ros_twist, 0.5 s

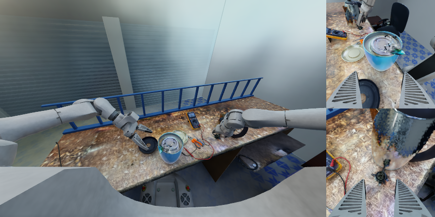R 293 -431 72, 44 -25 -86, -50 -87 0, 80. L 163 118 173, -7 -71 -70, -100 9 1, 118. Base. Camera -219 26 656, 84 0 -54, 0 -100 0

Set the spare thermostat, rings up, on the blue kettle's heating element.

right_twist: {linear: {x: 0.029, y: -0.019, z: -0.037}, angular: {x: 0.03, y: 0.00, z: 0.48}}
right_gripper: {position: 0.066}
left_twist: {linear: {x: 0.000, y: 0.000, z: 0.000}, angular: {x: 0.00, y: 0.00, z: 0.00}}
left_gripper: {position: 0.120}
cmd_vel: {linear: {x: 0.000, y: 0.000}, angular: {z: 0.000}}
